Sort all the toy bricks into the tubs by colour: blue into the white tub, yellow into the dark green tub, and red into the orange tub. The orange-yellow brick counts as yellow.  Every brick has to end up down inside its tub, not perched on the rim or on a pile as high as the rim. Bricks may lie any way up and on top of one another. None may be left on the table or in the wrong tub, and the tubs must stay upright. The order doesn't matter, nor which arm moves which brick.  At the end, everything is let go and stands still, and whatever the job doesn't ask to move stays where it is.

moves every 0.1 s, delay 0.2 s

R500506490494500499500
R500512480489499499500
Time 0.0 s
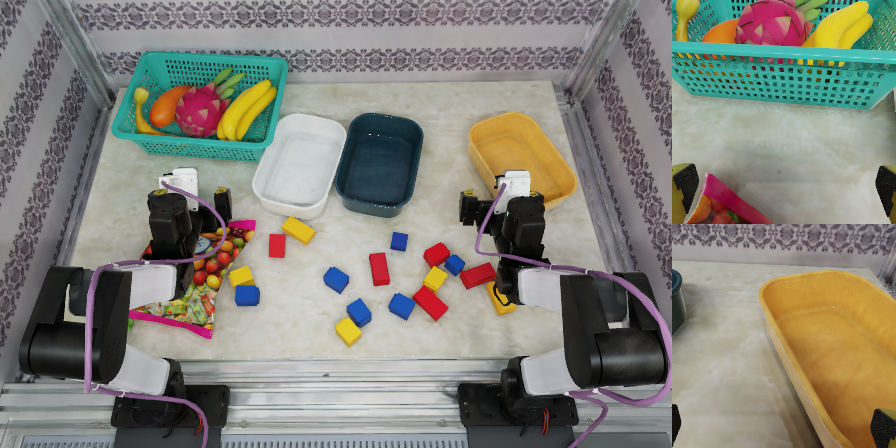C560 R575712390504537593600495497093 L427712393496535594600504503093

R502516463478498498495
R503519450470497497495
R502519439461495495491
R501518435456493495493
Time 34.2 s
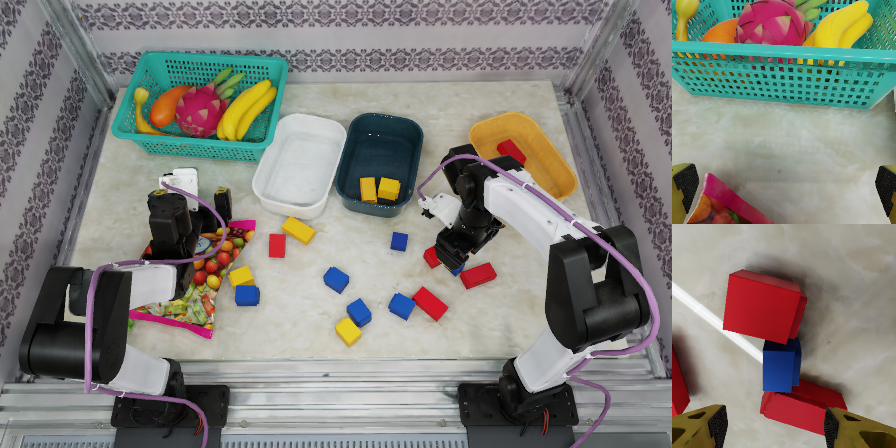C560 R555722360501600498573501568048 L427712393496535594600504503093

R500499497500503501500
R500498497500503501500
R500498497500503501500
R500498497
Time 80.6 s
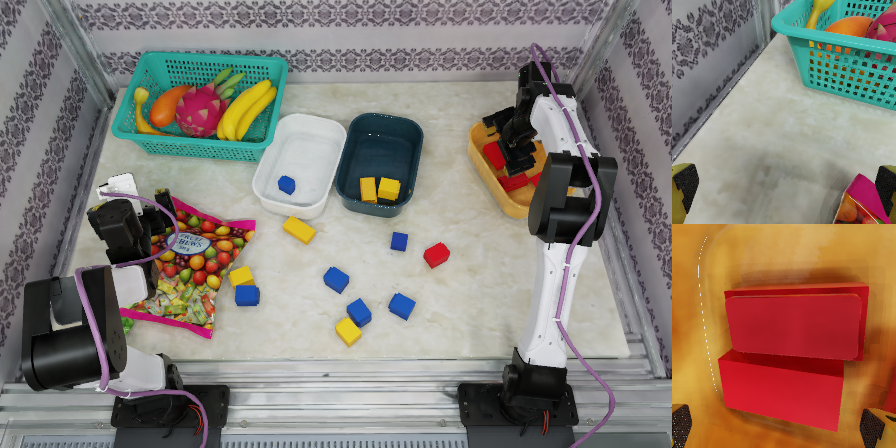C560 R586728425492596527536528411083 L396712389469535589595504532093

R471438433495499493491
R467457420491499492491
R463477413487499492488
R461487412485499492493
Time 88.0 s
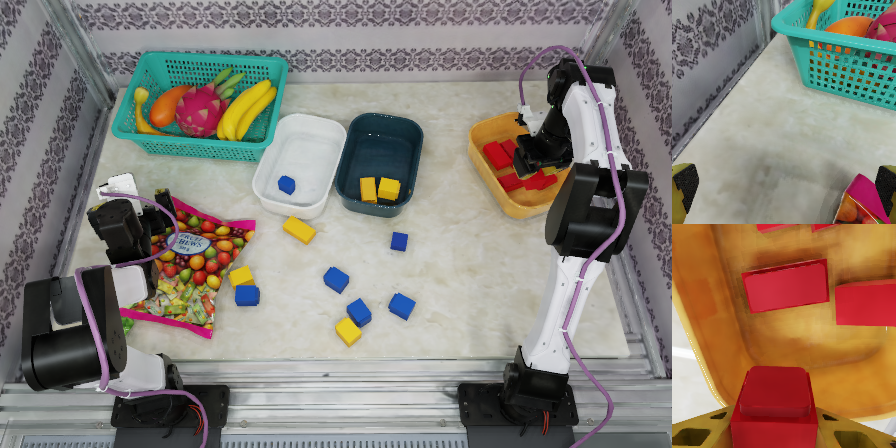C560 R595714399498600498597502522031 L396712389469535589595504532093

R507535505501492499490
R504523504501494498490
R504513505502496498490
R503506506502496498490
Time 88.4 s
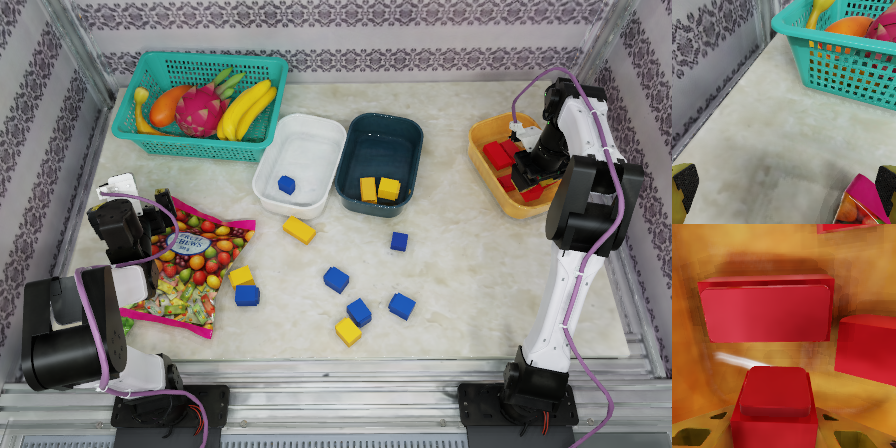C560 R598727400498600496595503532031 L396712389469535589595504532093

R503504505502497498490
R503503504501497498490
R503503504501497498490
R502503504501497498514
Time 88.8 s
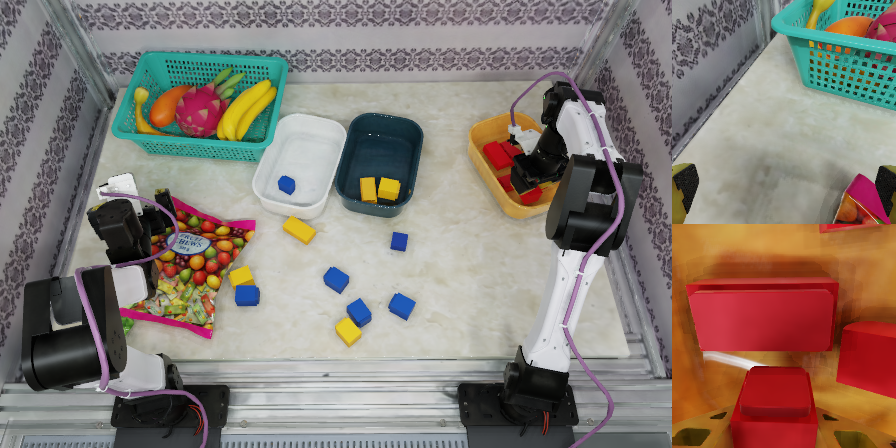C560 R598729401498600497594503533031 L396712389469535589595504532093

R502503504502497498514
R502502504502498499512
R502501503
R502500501
hold
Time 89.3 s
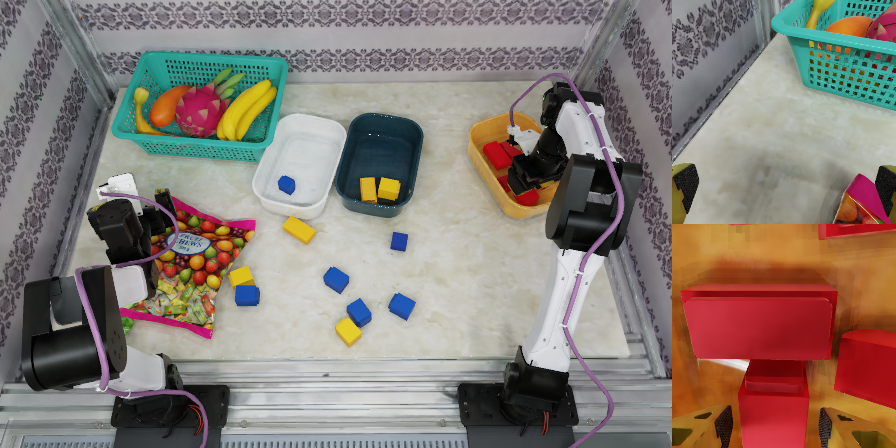C560 R598730401498600498594502535043 L396712389469535589595504532093

hold
hold
hold
hold
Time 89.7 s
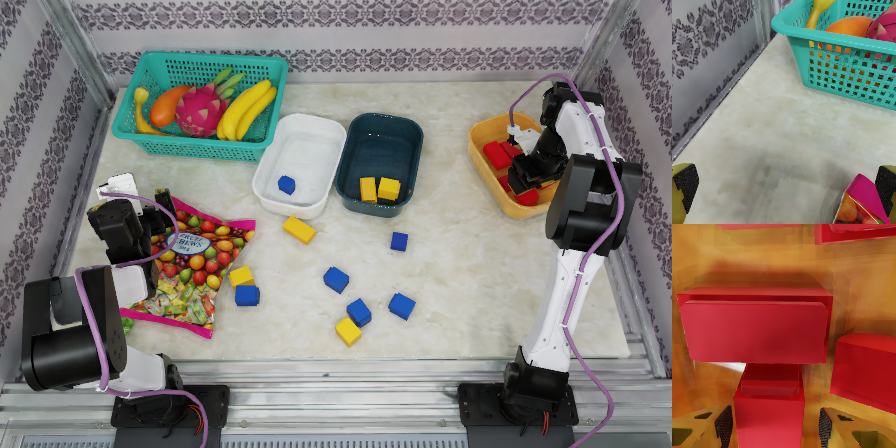C560 R598730402499600498593502536043 L396712389469535589595504532093

R499489496498500500500
R499478493
R490458497502500501500
R483438501506499501500
R465435496508499503500
R449437488509498506500
R428444483512496509500
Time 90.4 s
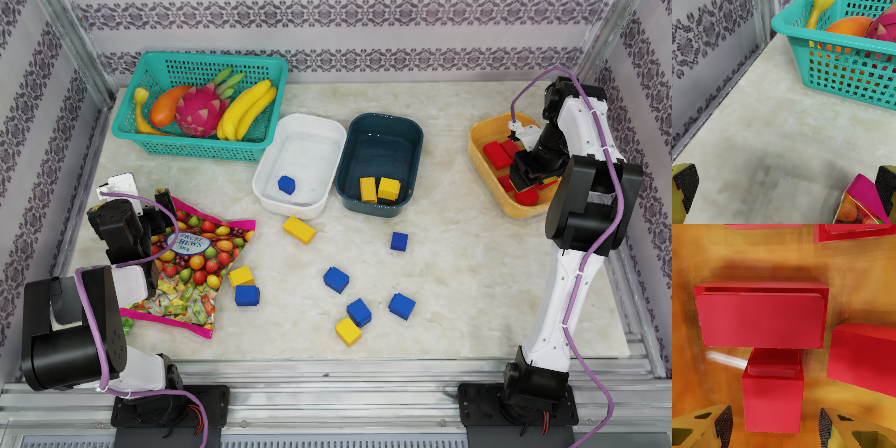C560 R598725402499600498593501536043 L396712389469535589595504532093

R415455481515495513500
R408468482517493515506
R406473487521492517506
R406476490523492518505
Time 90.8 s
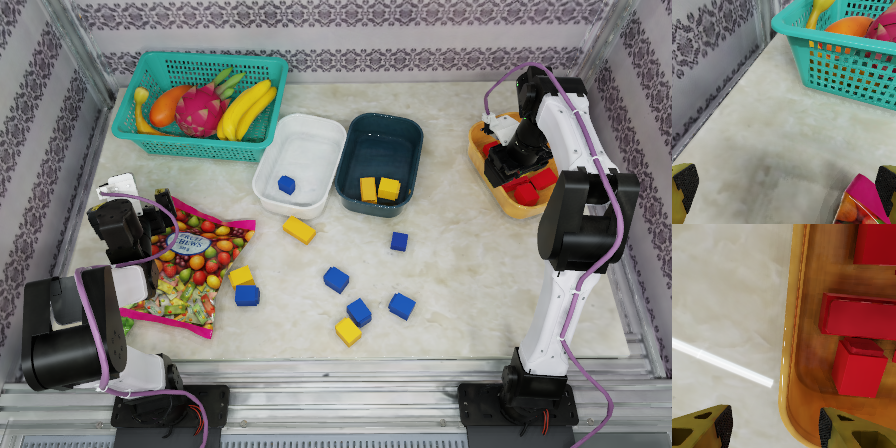C560 R577713395495600505590502544044 L396712389469535589595504532093

R406477491525492519500
R405476491526492520500
R404476491526492521500
R405476492526493520500
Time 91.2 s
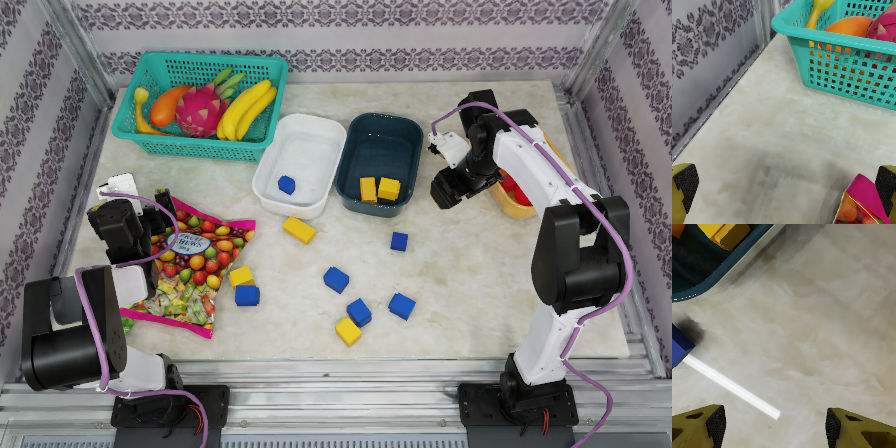C560 R549713386483597517582505557050 L396712389469535589595504532093

R407476493526494519500
R408488493522495516500
R409499492519496513500
R413499496516497512505
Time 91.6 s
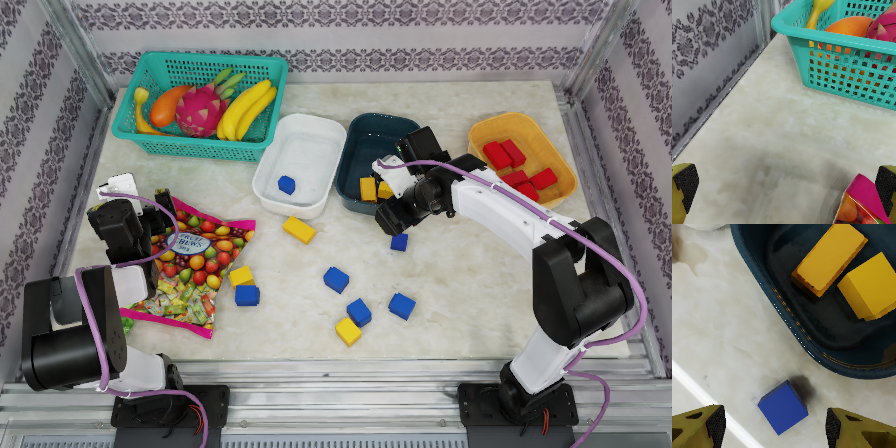C560 R520715377468591529572504569050 L396712389469535589595504532093

R416501499513498511505
R436505504509500509500
R450501509507501508500
R469493516506503508500
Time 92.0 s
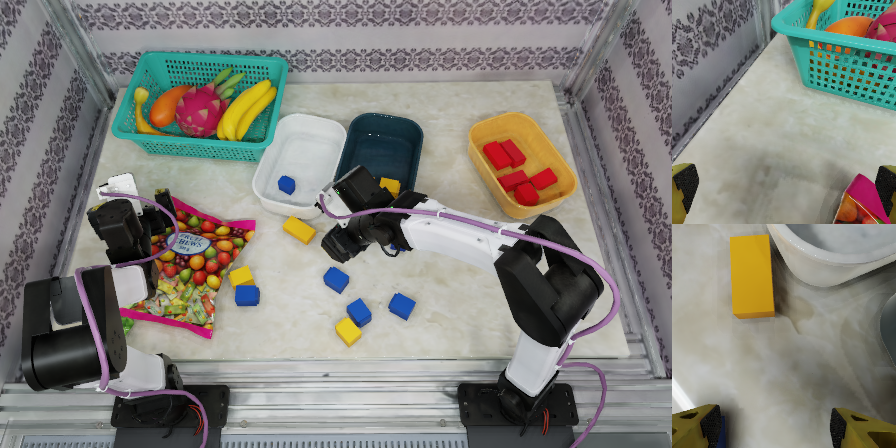C560 R496722369462586533564499577054 L396712389469535589595504532093

R482491518505504507500
R488486517505504507500
R487484514505503507500
R487484514504503507500
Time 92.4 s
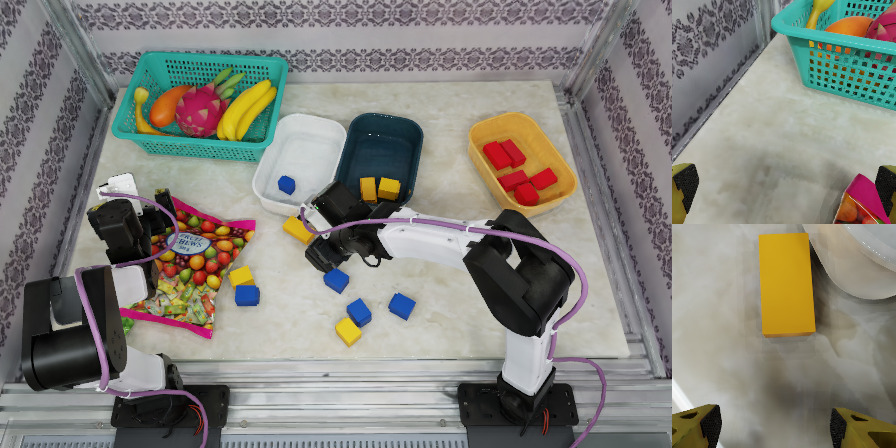C560 R490728369462587532563499577054 L396712389469535589595504532093

R488484513504503507500
R488484513504503507500
R488483513504503507500
R489484512504502506500
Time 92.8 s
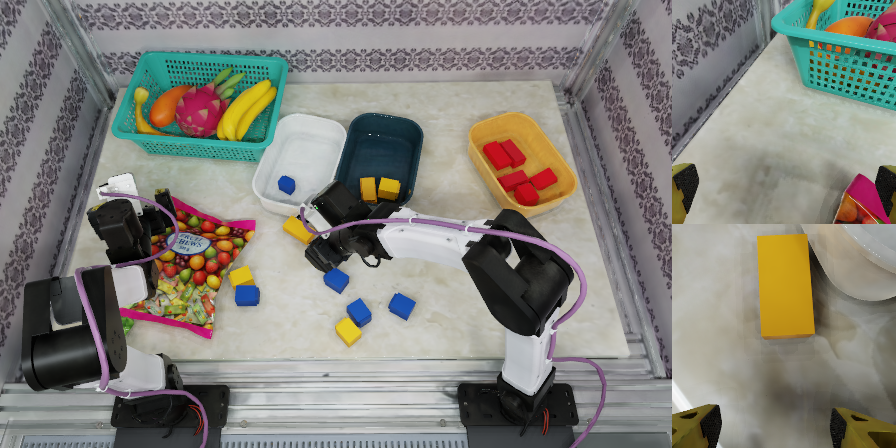C560 R489728369462586533564499577054 L396712389469535589595504532093

R491487510503502505500
R496494505502501503500
R499499501
hold
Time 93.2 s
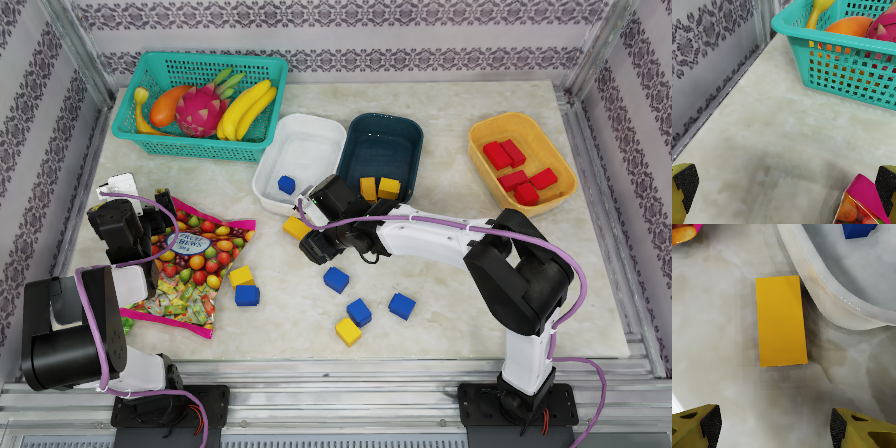C560 R486724372458583537565500576054 L396712389469535589595504532093

R501502499
R502502498
R502502498
R502502499
R502502499
R502502499
R502502499
R502502499
R498505504
R494508510501501500500
R490515514
R485517517
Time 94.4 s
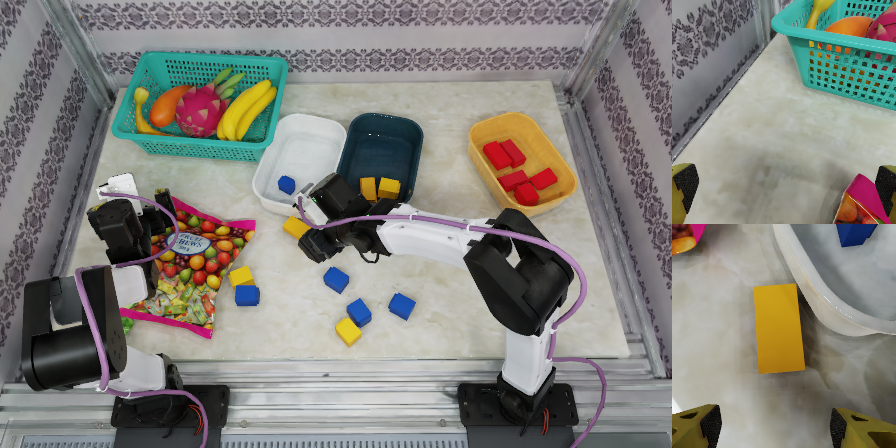C560 R486724373458582537566500575054 L396712389469535589595504532093

R482514518502500502500
R481511518502500503500
R483507514502500503500
R485505510
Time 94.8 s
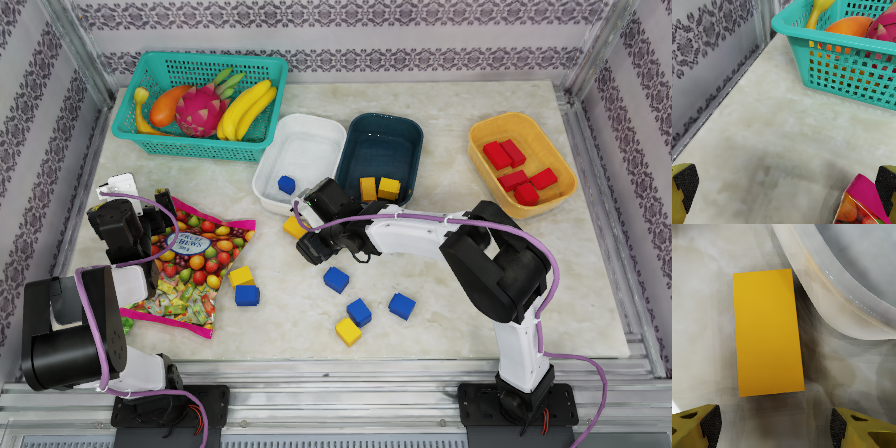C560 R484733376460584536567500575054 L396712389469535589595504532093

R488500506
R490496505
R490493505
R491494504
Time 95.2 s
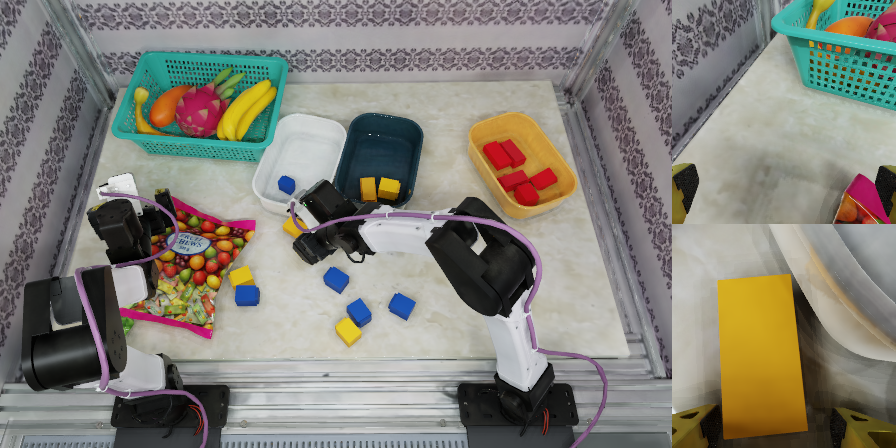C560 R483737378460584536567500575054 L396712389469535589595504532093

R491494504
R492494504
R493495503
R496498501
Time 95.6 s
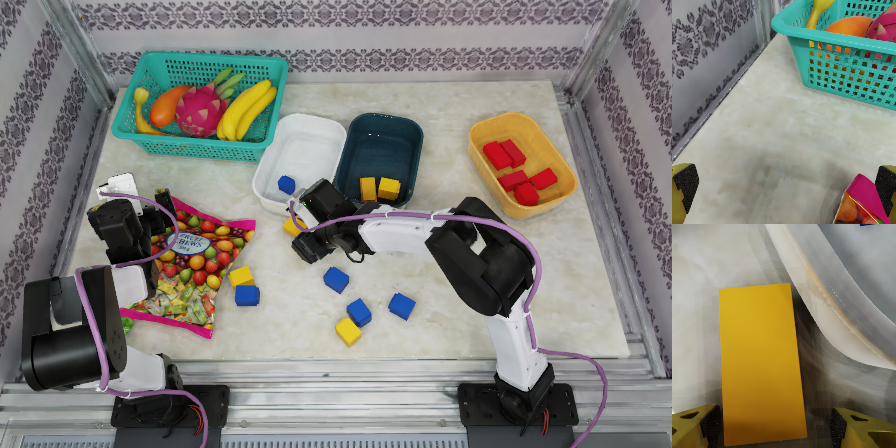C560 R482736378459583537567500575054 L396712389469535589595504532093

hold
hold
hold
hold
